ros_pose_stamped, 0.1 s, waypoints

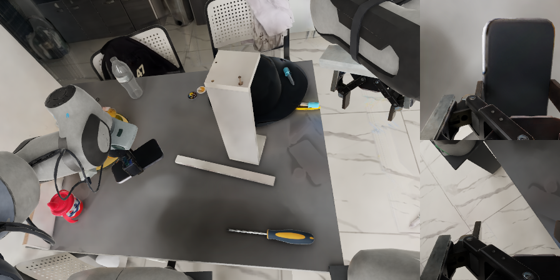R 333 -252 344, -29 -3 -96, 64 74 -22, 88. L 374 367 176, 5 0 -100, 87 50 4, 78. Camera -12 -15 868, 52 17 -83, -2 -98 -21
right_pose: {position: {x: 0.3335, y: -0.2520, z: 0.3444}, orientation: {x: -0.357, y: -0.922, z: 0.068, w: 0.132}}
right_gripper: {position: 0.0880}
left_pose: {position: {x: 0.3743, y: 0.3669, z: 0.1763}, orientation: {x: 0.500, y: 0.866, z: 0.013, w: 0.019}}
left_gripper: {position: 0.0779}

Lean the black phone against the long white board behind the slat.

right_pose: {position: {x: 0.3338, y: -0.2340, z: 0.3384}, orientation: {x: -0.440, y: -0.864, z: 0.081, w: 0.232}}
left_pose: {position: {x: 0.3735, y: 0.3169, z: 0.2163}, orientation: {x: 0.544, y: 0.839, z: 0.016, w: 0.023}}
left_gripper: {position: 0.0372}
